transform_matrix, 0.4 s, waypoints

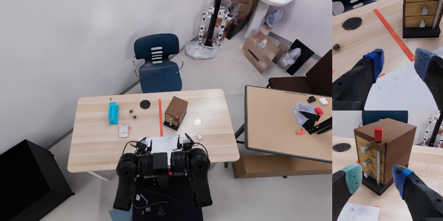R 228 -131 201, 99 13 -7, 13 -99 4, 33. L 222 85 175, 87 -41 -28, -45 -89 -10, 32. Camera -188 -4 1346, 46 -3 -89, -7 -100 -1
right matrix: 0.066 0.134 0.989 0.228 0.052 -0.990 0.130 -0.131 0.996 0.042 -0.073 0.201; gripper: 0.033
left matrix: 0.207 -0.450 0.869 0.222 -0.214 -0.887 -0.409 0.085 0.955 -0.101 -0.280 0.175; gripper: 0.032

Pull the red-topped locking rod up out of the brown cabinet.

right matrix: -0.004 0.063 0.998 0.262 0.004 -0.998 0.063 -0.110 1.000 0.004 0.004 0.200; gripper: 0.032
left matrix: 0.113 -0.493 0.863 0.259 -0.086 -0.870 -0.485 0.054 0.990 -0.019 -0.141 0.179; gripper: 0.030
